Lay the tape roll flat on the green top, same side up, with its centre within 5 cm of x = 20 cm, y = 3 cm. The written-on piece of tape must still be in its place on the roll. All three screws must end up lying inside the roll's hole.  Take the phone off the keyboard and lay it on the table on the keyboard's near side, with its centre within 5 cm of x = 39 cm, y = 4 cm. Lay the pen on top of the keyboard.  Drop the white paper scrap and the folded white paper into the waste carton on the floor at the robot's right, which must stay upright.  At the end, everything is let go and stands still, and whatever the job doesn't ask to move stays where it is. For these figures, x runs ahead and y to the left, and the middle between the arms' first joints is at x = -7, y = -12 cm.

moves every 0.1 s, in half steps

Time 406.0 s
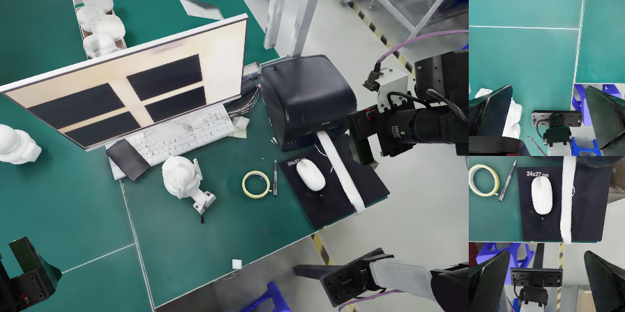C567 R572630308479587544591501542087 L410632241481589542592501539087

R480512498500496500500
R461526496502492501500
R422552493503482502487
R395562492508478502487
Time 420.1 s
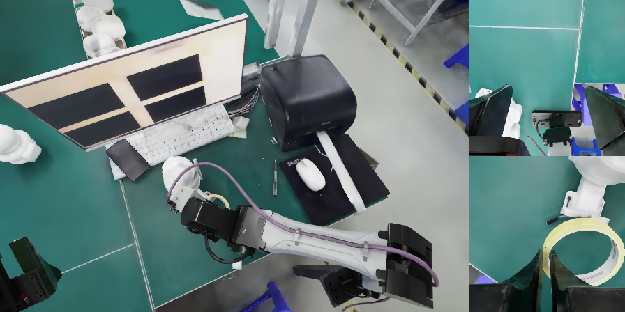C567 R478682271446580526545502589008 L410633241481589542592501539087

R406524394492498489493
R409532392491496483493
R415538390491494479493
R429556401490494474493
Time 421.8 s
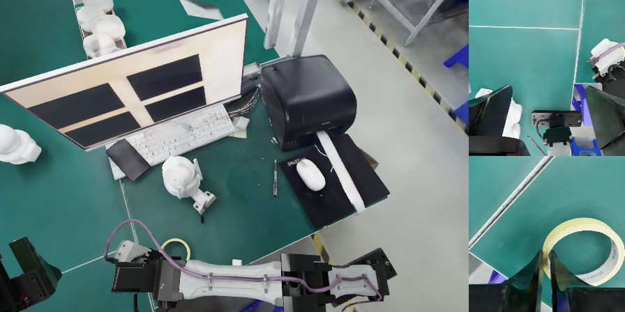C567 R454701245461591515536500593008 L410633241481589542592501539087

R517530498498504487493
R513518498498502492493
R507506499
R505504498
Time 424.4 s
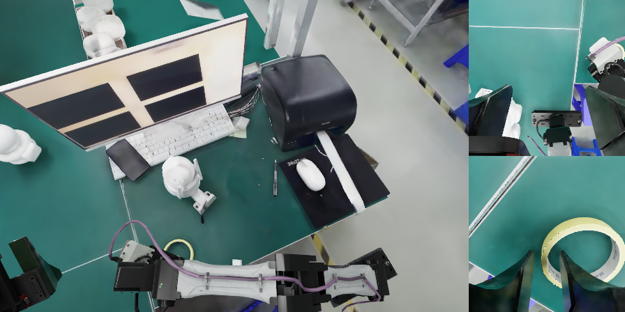C567 R456704244466593515537499593030 L410633241481589542592501539087

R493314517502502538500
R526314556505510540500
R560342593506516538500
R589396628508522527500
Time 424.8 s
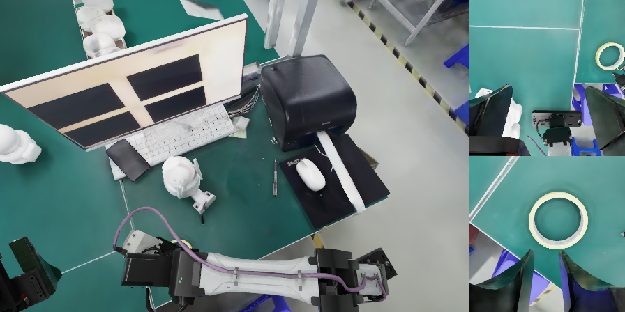C567 R465685251459590517541502591030 L410633241481589542592501539087

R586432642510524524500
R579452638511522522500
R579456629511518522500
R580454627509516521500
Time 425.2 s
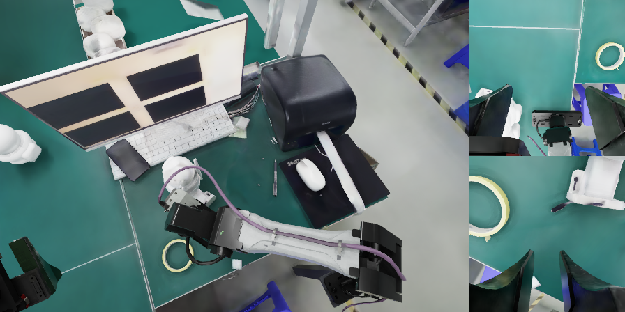C567 R484686273464590524554499584030 L410633241481589542592501539087

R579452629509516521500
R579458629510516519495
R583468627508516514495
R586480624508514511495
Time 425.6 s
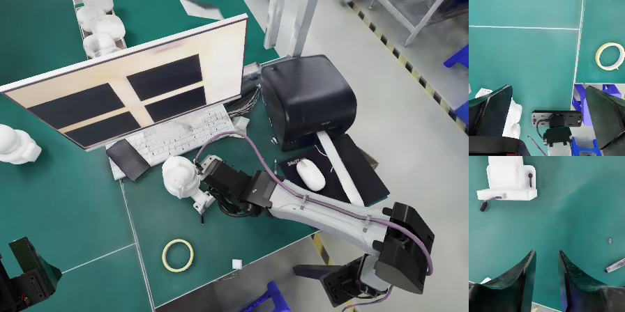C567 R501687293468591528565499576025 L410633241481589542592501539087

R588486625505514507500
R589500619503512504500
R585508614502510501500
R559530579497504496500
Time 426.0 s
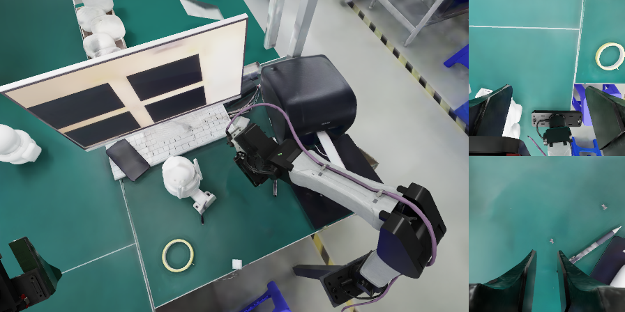C567 R518690312474592529574499567024 L410633241481589542592501539087

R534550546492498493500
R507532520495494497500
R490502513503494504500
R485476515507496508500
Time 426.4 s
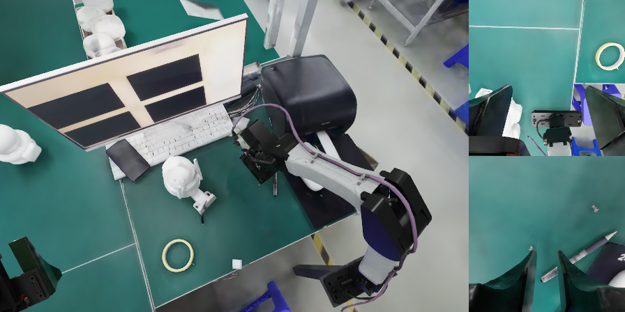C567 R522698314480595523574499568024 L410633241481589542592501539087

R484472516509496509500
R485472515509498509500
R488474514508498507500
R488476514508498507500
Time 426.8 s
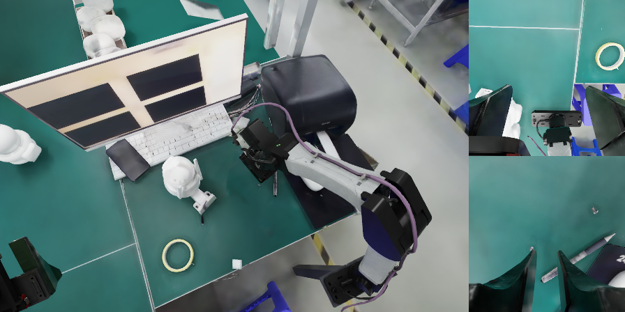C567 R521697315479595523573500568024 L410633241481589542592501539087

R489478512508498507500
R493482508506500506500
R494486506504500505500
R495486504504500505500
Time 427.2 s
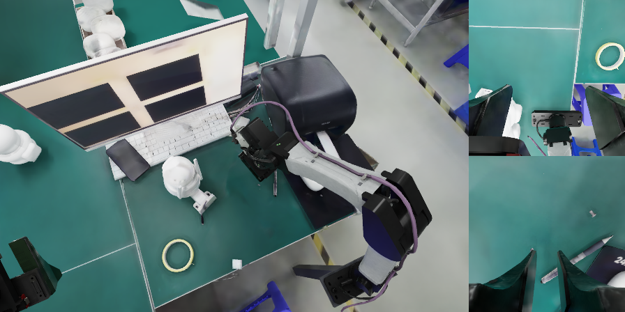C567 R520696315478594524573500569024 L410633241481589542592501539087

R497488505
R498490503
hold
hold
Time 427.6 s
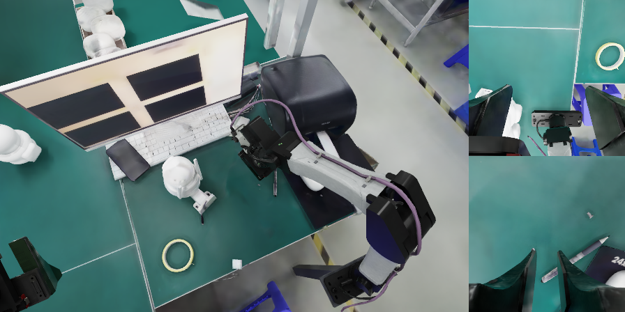C567 R520694316476593526573500569024 L410633241481589542592501539087

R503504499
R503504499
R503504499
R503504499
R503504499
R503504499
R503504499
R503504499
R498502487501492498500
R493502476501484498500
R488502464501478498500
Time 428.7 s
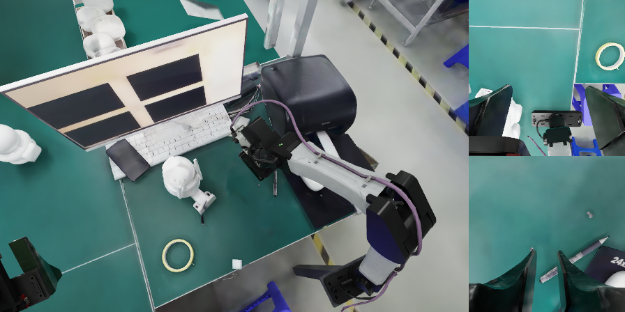C567 R520695315476594525571499570024 L410633241481589542592501539087

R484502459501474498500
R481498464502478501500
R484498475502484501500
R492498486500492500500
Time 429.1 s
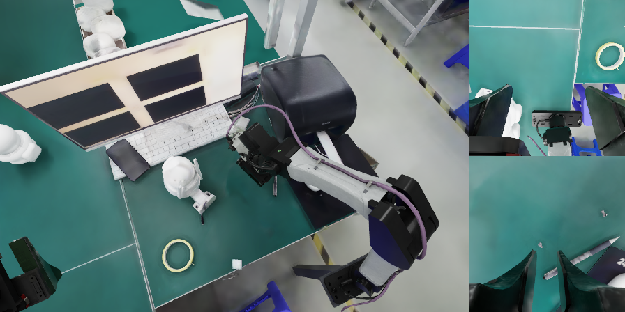C567 R519695312474594524565499576024 L410633241481589542592501539087

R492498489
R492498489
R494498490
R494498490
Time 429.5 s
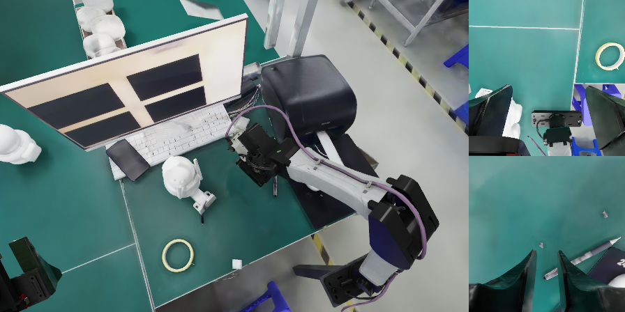C567 R519695311474594523564499577024 L410633241481589542592501539087

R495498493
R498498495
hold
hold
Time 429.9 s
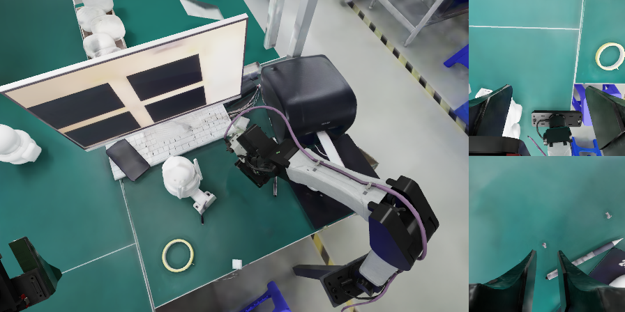C567 R518695311473594523563499578024 L410633241481589542592501539087

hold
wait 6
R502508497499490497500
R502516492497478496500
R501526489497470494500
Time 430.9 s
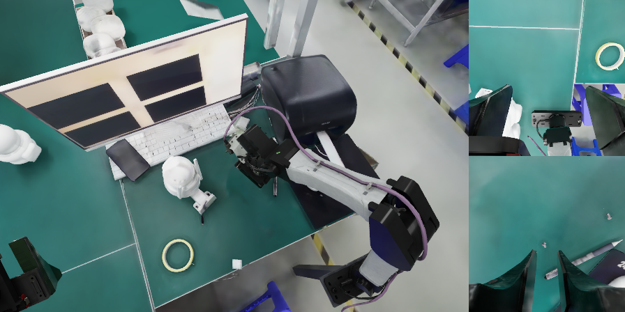C567 R518695310473594522559498581024 L410633241481589542592501539087

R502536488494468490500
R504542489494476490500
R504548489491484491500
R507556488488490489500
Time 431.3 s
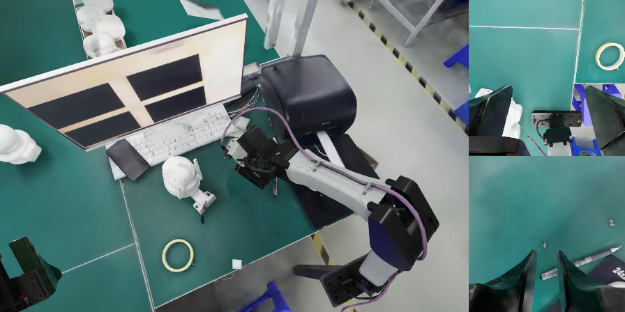C567 R518696310472594519550498586024 L410633241481589542592501539087

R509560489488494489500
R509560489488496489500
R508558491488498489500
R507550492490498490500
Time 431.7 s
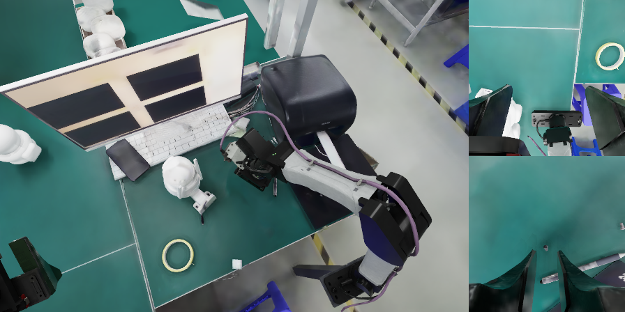C567 R519700309474595516549499587024 L410633241481589542592501539087

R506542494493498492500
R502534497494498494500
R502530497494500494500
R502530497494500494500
